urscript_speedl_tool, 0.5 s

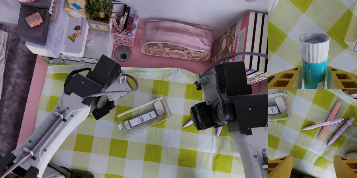R 198 767 112, -5 99 13, 95 1 30, 51. L -97 873 162, 4 99 10, 53 6 -84, 28. Camera 955, 0 97 22, 100 0 0

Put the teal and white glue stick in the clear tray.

speedl(in_tool([0.007, 0.011, -0.008, 0.00, 0.02, 0.02]), a=5) # right
rq_move(111) # right
speedl(in_tool([0.079, 0.101, -0.005, -0.06, 0.01, 0.17]), a=5) # left
rq_move(209) # left
